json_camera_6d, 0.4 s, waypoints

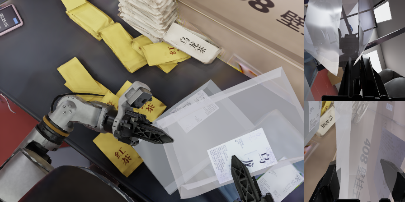R 150 107 503, -29 -90 32, -38 -19 -90, 50. L 30 71 533, 88 25 -41, -38 -14 -91, 2. Camera 697, 0 -28 -96
{"right": {"position": [0.150, 0.107, 0.503], "rotation": [-0.878, 0.379, 0.293, -0.385, -0.194, -0.903], "gripper": 0.050}, "left": {"position": [0.030, 0.071, 0.533], "rotation": [0.283, -0.959, 0.033, -0.384, -0.145, -0.912], "gripper": 0.002}}

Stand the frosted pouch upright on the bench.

{"right": {"position": [0.150, 0.107, 0.503], "rotation": [-0.878, 0.379, 0.293, -0.385, -0.194, -0.902], "gripper": 0.009}, "left": {"position": [0.029, 0.071, 0.532], "rotation": [0.283, -0.958, 0.036, -0.391, -0.149, -0.908], "gripper": 0.024}}
